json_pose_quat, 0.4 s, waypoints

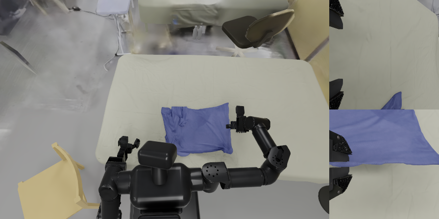R 396 -518 196, 32 -3 -95, -13 -99 -1, 9. L 369 236 123, 79 -11 -61, -15 -99 -2, 82. Camera -88 -34 1448, 46 0 -89, -3 -100 -2
{"right": {"position": [0.396, -0.518, 0.196], "rotation": [0.006, 0.985, -0.063, 0.161], "gripper": 0.009}, "left": {"position": [0.369, 0.236, 0.123], "rotation": [0.026, 0.893, -0.073, 0.443], "gripper": 0.082}}

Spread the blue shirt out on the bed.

{"right": {"position": [0.393, -0.553, 0.150], "rotation": [0.010, 0.984, -0.059, 0.165], "gripper": 0.000}}
